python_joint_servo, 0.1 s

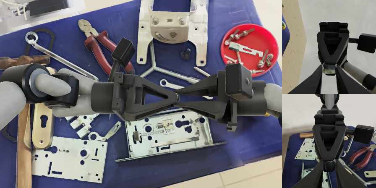R joints -21 50 -39 -106 37 -7 -55, 425 0 172, 0 98 -17, 100 0 1, 17. L joints -59 33 -83 -60 113 47 -71, 423 17 168, -1 -100 8, 0 8 100, 21. Camera 292 30 674, 26 7 -96, 5 -100 -6
right.servo_j([-0.363, 0.864, -0.679, -1.858, 0.640, -0.119, -0.954])
right.gripper.move(0.017)
left.servo_j([-1.027, 0.568, -1.457, -1.047, 1.979, 0.812, -1.234])
left.gripper.move(0.021)

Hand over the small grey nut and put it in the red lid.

right.gripper.move(0.000)
left.gripper.move(0.033)
